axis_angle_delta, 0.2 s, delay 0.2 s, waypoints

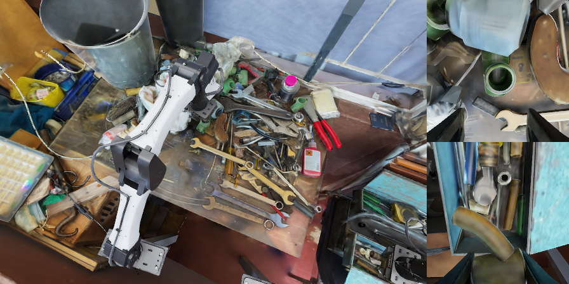R 191 -551 4, -2 -8 -100, -99 17 0, 39. L 488 145 118, 12 -2 -99, -32 -95 -2, 53. Camera 154 0 753, 36 11 -93, 28 -96 -1

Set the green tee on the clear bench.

right position: 0.0 0.0 -2.0; rotation: -0.52 -0.41 0.75 0.5; gripper: 0.0
left position: 0.3 -1.0 -2.0; rotation: 0.39 -0.84 -0.39 0.3; gripper: 5.2
